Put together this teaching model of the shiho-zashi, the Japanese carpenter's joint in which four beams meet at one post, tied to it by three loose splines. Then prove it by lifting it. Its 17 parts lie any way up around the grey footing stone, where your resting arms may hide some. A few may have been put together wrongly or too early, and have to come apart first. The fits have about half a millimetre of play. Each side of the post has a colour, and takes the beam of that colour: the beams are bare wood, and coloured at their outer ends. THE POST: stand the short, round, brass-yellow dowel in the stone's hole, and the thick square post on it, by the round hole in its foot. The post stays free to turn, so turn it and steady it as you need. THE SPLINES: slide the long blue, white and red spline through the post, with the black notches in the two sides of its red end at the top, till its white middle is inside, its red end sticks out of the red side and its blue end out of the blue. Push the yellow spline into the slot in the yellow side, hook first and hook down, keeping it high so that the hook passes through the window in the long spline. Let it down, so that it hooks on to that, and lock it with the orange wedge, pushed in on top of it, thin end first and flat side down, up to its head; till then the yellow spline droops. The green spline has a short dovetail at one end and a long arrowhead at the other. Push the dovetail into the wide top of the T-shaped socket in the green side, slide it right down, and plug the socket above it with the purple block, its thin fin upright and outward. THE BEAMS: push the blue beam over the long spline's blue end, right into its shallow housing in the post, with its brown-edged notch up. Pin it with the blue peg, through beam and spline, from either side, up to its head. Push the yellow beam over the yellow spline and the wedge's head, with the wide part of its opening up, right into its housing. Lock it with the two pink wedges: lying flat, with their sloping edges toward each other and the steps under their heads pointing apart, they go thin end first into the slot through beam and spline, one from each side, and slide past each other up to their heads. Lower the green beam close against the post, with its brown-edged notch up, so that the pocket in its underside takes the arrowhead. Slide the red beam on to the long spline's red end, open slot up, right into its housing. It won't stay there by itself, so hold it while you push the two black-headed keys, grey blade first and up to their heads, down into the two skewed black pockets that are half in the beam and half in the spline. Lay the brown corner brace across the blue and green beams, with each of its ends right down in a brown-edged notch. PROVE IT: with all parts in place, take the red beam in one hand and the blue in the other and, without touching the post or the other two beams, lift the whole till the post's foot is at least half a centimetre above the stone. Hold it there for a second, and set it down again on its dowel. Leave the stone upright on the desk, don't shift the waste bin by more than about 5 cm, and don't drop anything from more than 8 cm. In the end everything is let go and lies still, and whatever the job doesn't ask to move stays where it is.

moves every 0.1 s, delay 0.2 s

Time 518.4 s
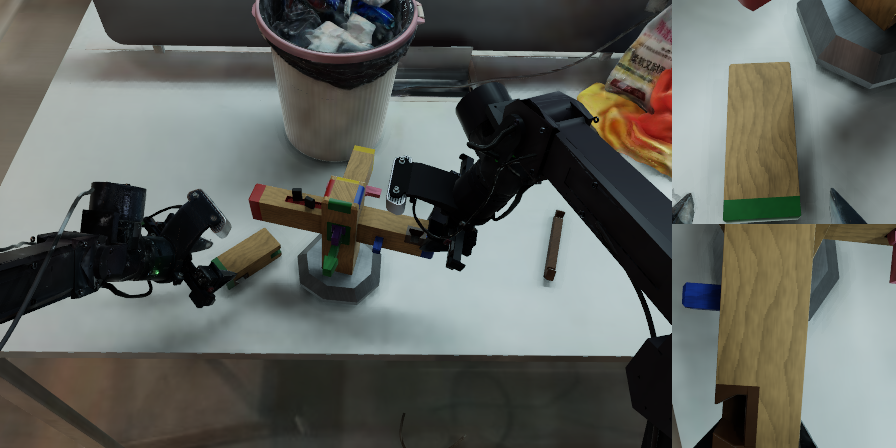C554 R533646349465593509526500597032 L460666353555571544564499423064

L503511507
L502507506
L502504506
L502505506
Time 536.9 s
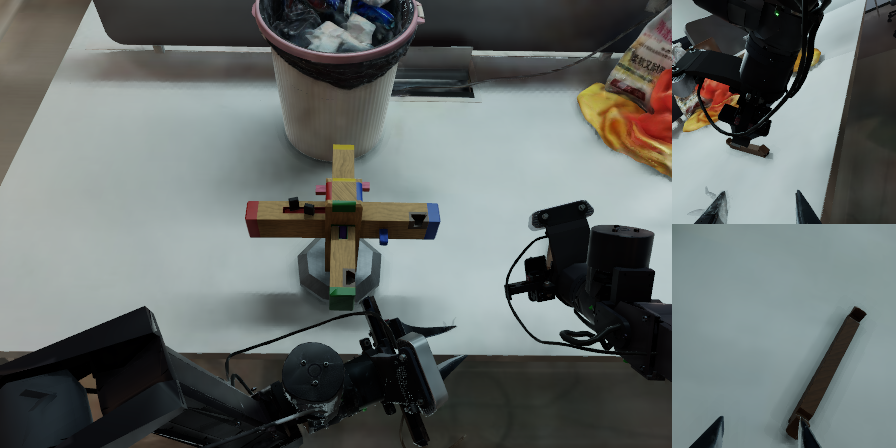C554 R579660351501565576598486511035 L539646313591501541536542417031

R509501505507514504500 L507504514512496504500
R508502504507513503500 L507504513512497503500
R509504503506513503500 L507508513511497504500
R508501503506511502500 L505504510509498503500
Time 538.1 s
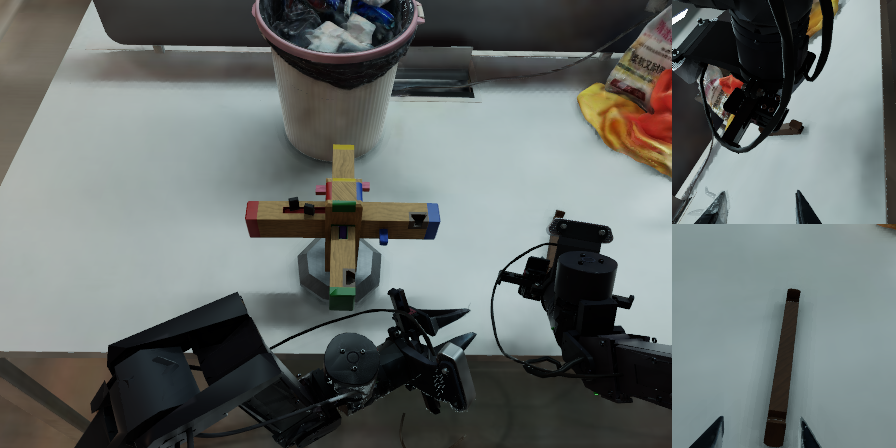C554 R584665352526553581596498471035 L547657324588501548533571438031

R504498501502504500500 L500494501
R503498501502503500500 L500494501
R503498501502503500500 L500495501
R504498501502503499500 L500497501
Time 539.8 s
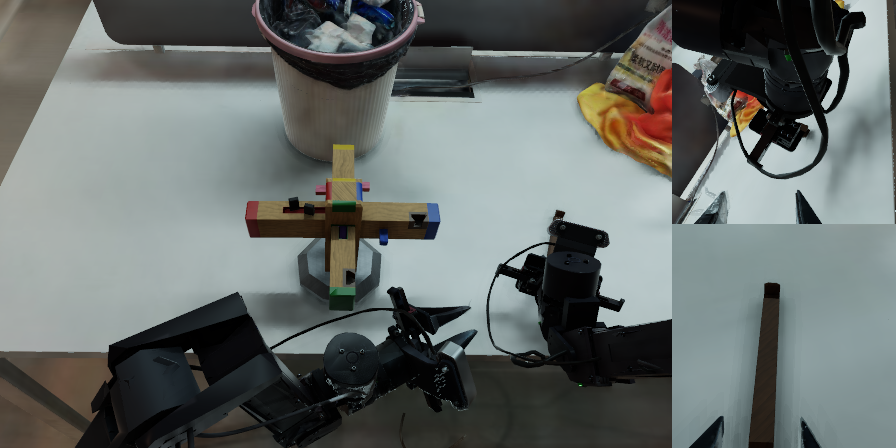C554 R588673358532551580593500463035 L547656325587499549535571439031

R501504507
R501504507
R501504507
R501504507
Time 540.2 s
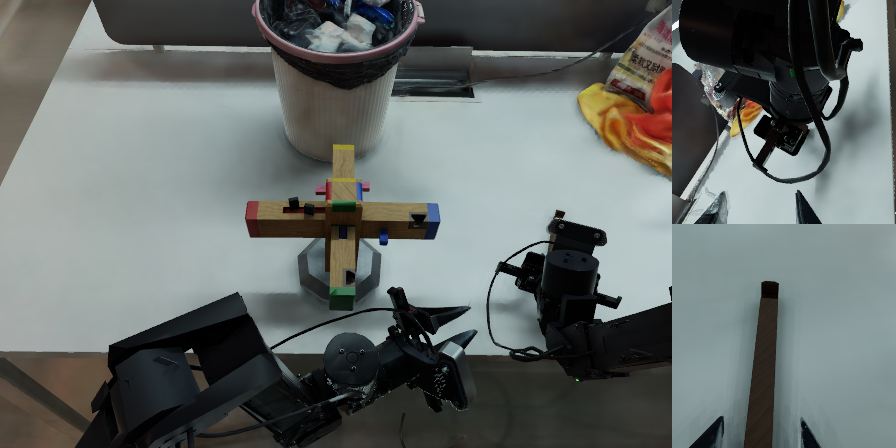C554 R589675360532550580593500463035 L547656325587499549534571439031

R501503506
R500501504
R500499502
R500499502
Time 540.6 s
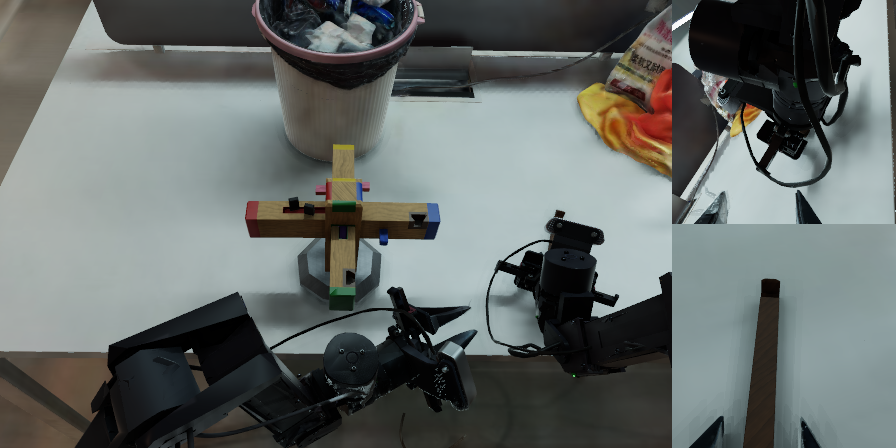C554 R590677362532550580593500463035 L547656325587499549535571439031

R499499501
R499499501500499500465
R500499501500499500465
R500499501500499500480
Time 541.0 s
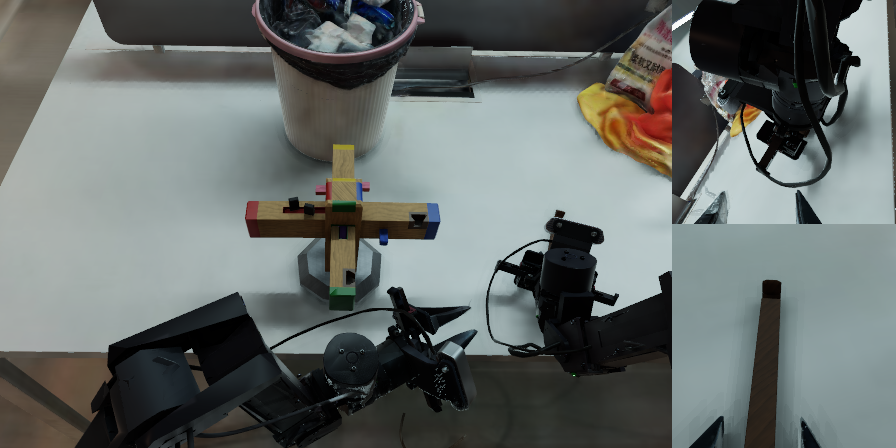C554 R590677362532550580593500463028 L547656325587499549535571439031

R500500500500500500488
R500500500500500500488
R500500500500500500488
hold
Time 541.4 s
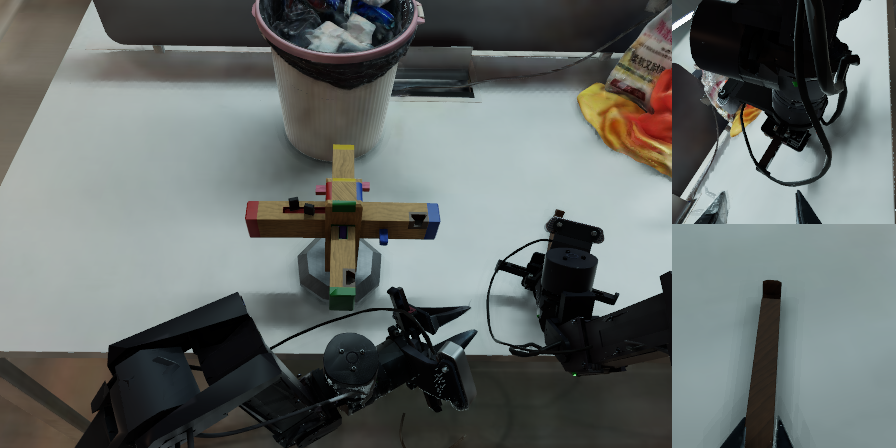C554 R590677362531550581593500464013 L547656325587499549535571439031

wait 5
R499486498499498500490
R497473497498497500490
R492474492494491501490
R489487486490486501490
R486496481487482501490
R485497480486481501490
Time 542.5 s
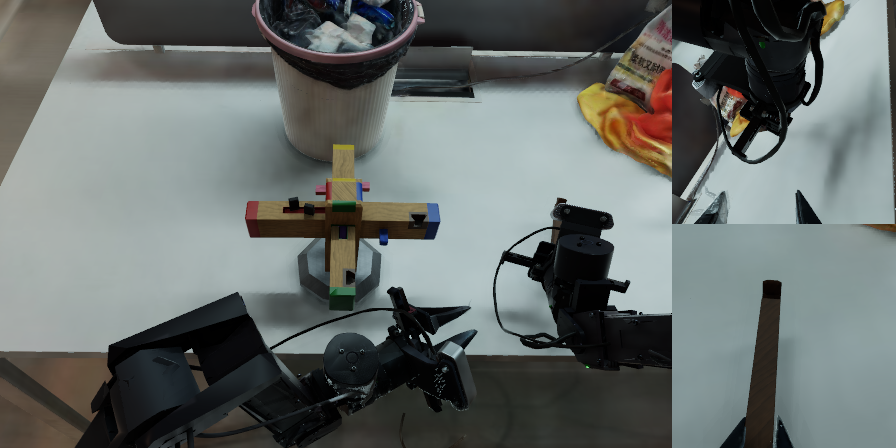C554 R588668361525553581596500470013 L547656325587499549535571439031

R485497480486481501490
R485496481487481501490
R485495481488481501490
R484495480488481501490
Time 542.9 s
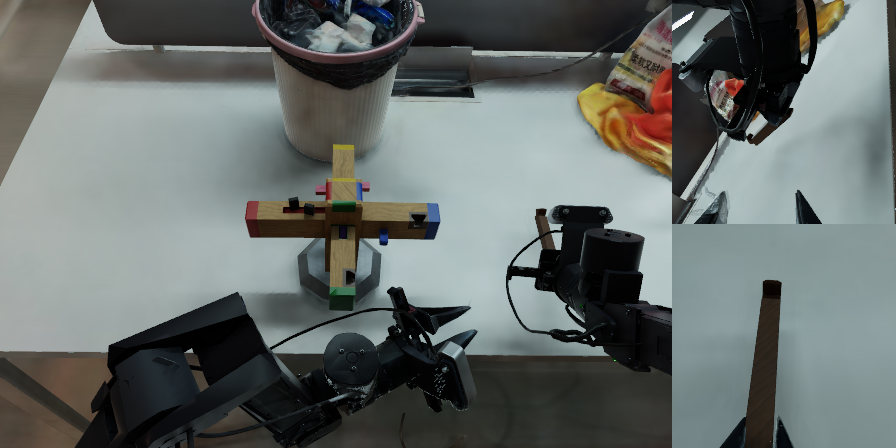C554 R584666355506565576600500492013 L547656325587499549535571439031

R484494480487481501490
R484494479487481502490
R484494478487481502490
R484495478487481502490
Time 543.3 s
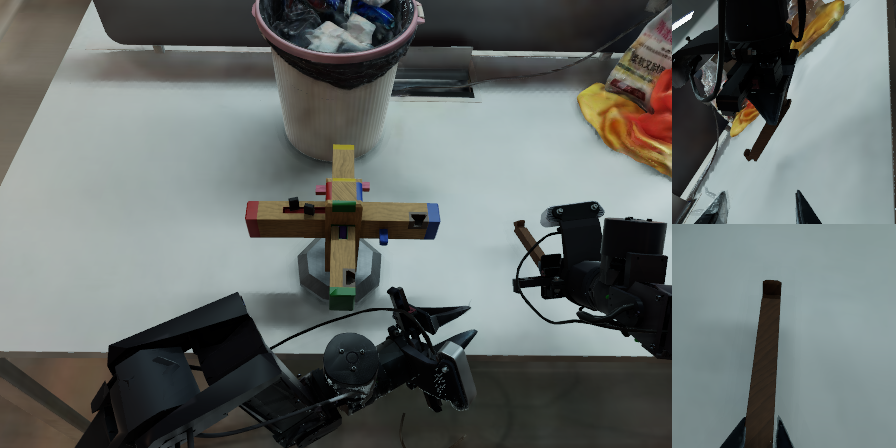C554 R579662349489575565599502514013 L547656325587499549535571439031

R484494478487481502490
R484494477487481503490
R484495476487481503490
R484495476487481503490
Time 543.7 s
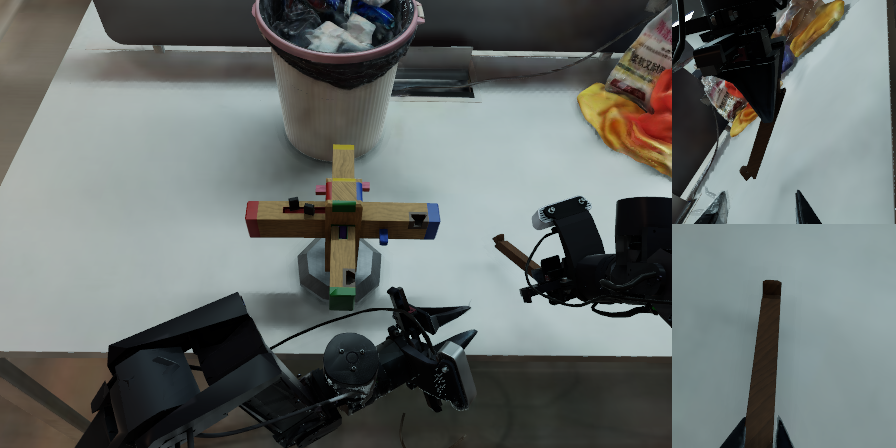C554 R574659343474583550593507535013 L547656325587499549535571439031

R483494476487481503490
R483494476486481503490
R483494476486481503490
R484494477487483503490
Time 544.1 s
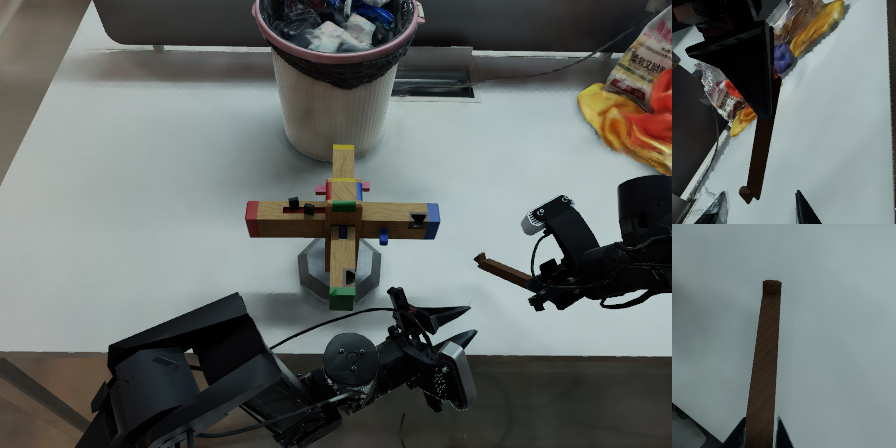C554 R569656337464588531583515553013 L547656325587499549535571439031

R487495480490487503490
R489496483492490503490
R491496485493491503490
R491496486493491504490
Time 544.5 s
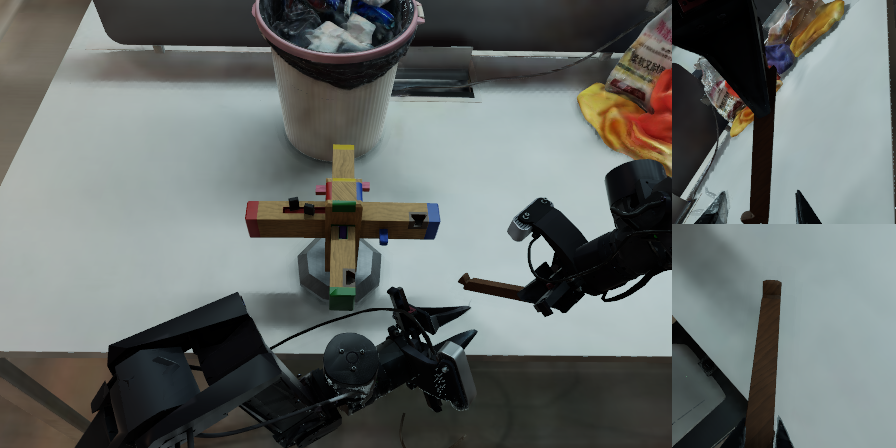C554 R565653332458590514572524565013 L547656325587499549535571439031

R491496487493492504490
R492497489494495503490
R492497490494495503490
R492496489494494503490
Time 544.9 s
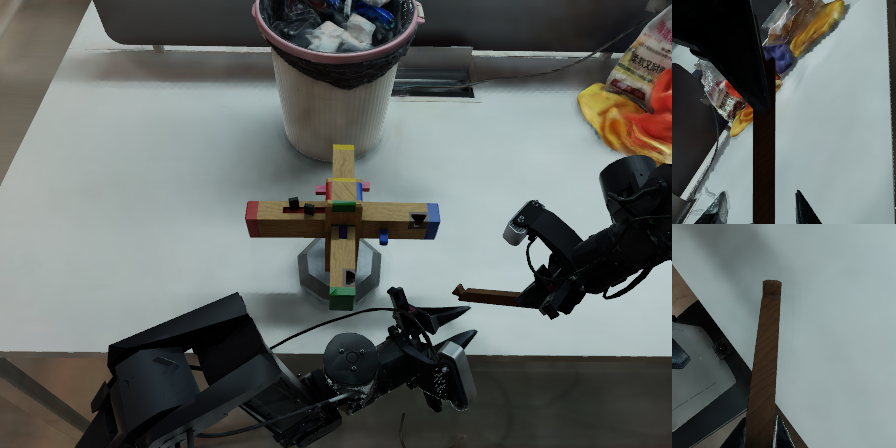C554 R563652330456590505565528570013 L547656325587499549535571439031

R492496488494494503490
R493497490495496503490
R494498493496498502490
R495499494497500502490
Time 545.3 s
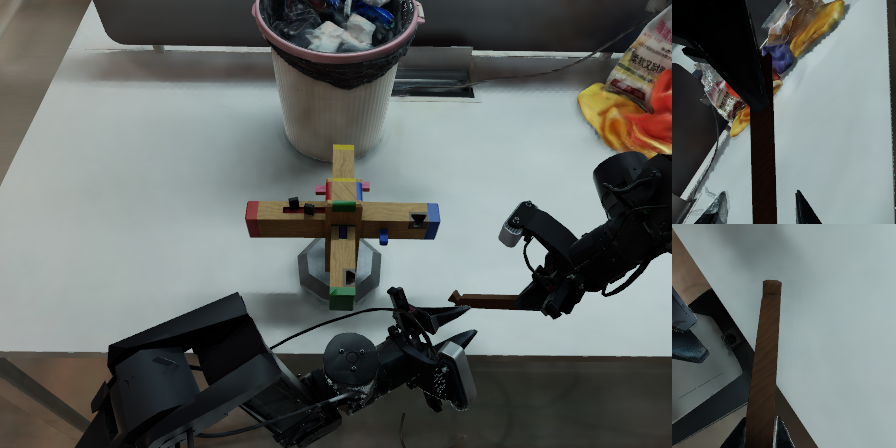C554 R562651328455590499561531573013 L547656325587499549535571439031

R496499494497500502490
R497499494497500502490
R497499494497500502490
R497499496498500502490
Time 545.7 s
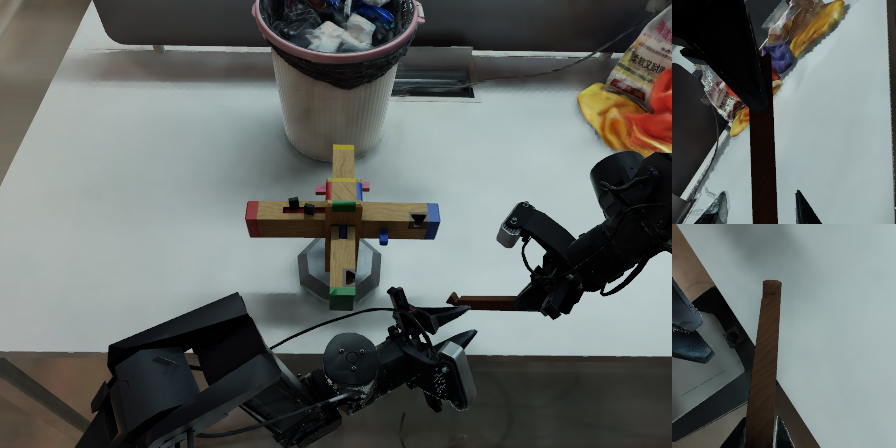C554 R562651328455589498560532573013 L547656325587499549535571439031

R498499497
R499500498
hold
hold
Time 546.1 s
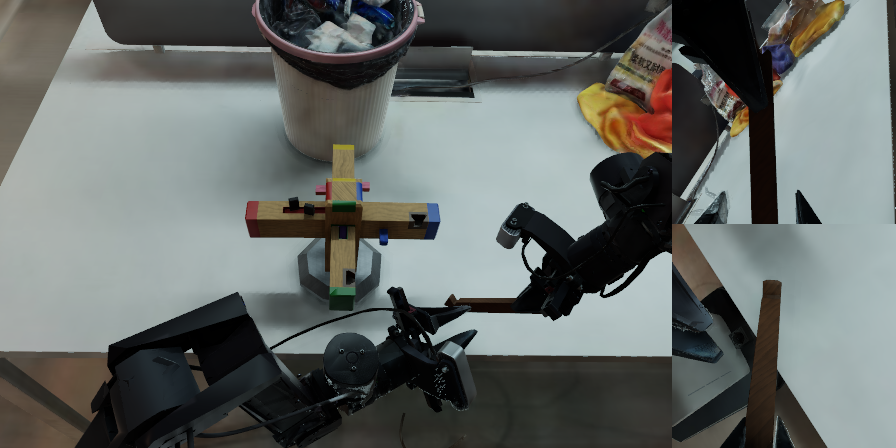C554 R561651327454589497560534573013 L547656325587499549535571439031

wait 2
L508499505
L514499509
L513502507
L510509505
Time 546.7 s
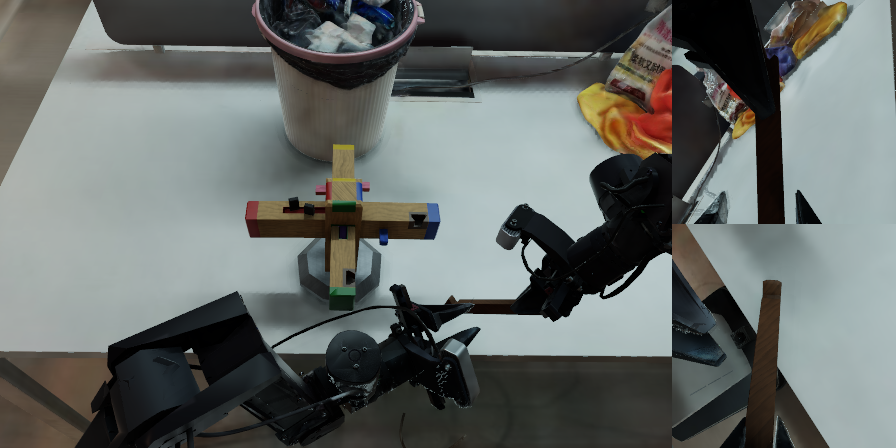C554 R561651327454589496560534573013 L548654326587497549536571440031

L510508505500500502500
L510506506
L509506505
L507506504
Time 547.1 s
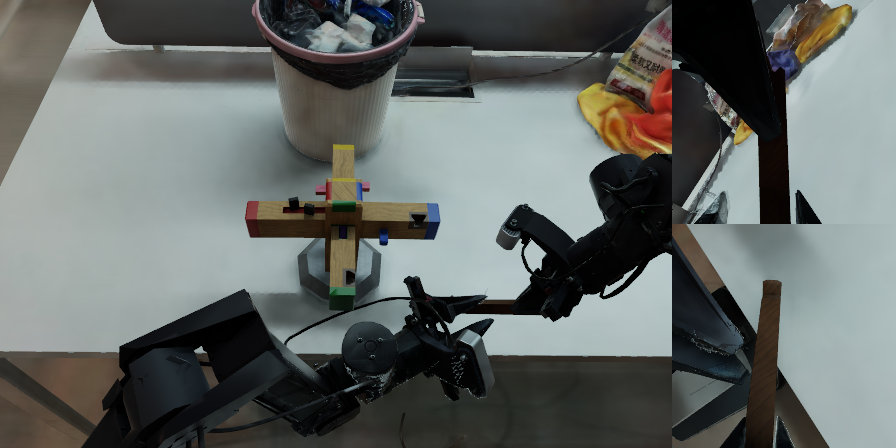C554 R561651327454589496560534573013 L552653328587497549536572440031

L507506504
L507507504
L508506504
L505506502
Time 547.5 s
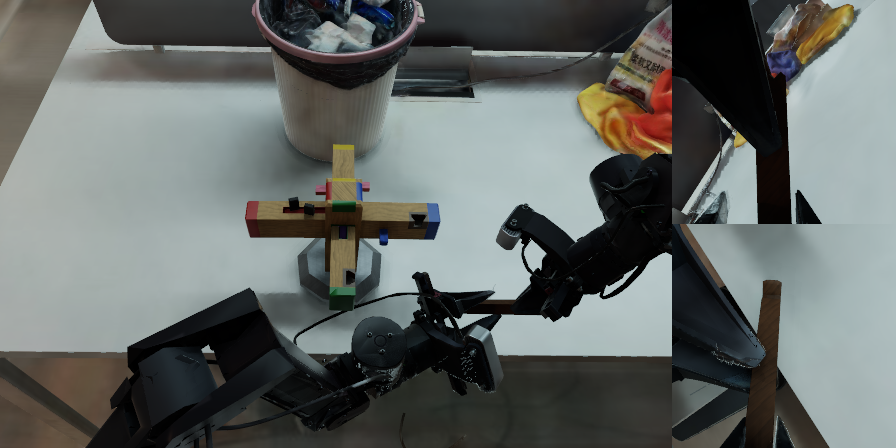C554 R561651327454589496560534573013 L555653329587497549536572440031

L503507501
L501507500
L501506500
L501505500
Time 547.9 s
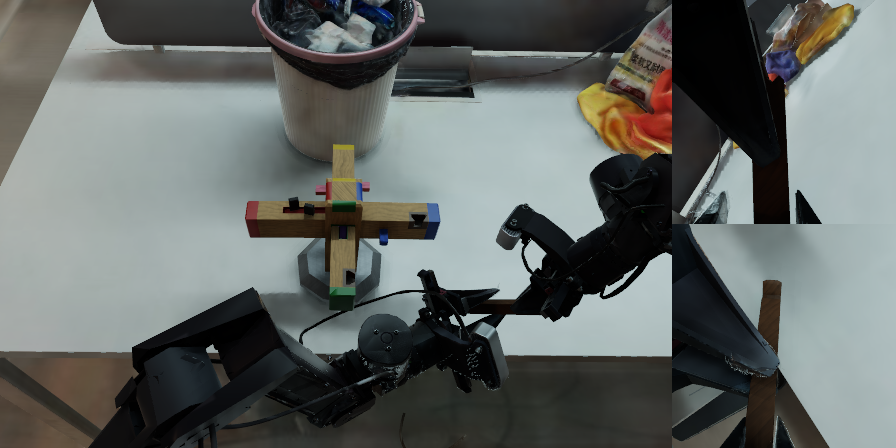C554 R561651327454589496560534573013 L557654330587497548536572440031

L501506500499500502470
L501505500499500502470
L500502501500500501483
L499501501500500500486
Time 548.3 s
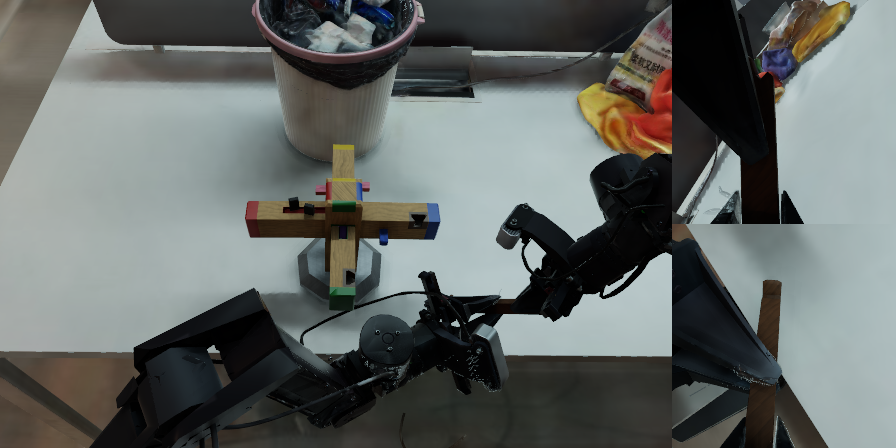C554 R561651327453588497559534573013 L557655330588498548534572440016

L499501501500500500486
L500501501500500500486
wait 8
R500500500500500500528
R500500500500500500528
R500500500500500500522
R500500502 L500498500
